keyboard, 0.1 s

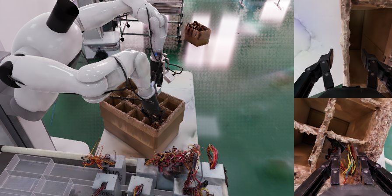R 49 778 736, 22 96 19, 94 -16 -31, 27. L 51 785 979, 0 100 1, -60 0 -80, 57. Camera 1029, 0 64 77, 100 0 0

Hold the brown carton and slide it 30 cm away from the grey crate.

R> a1 f1 x3 L> x3
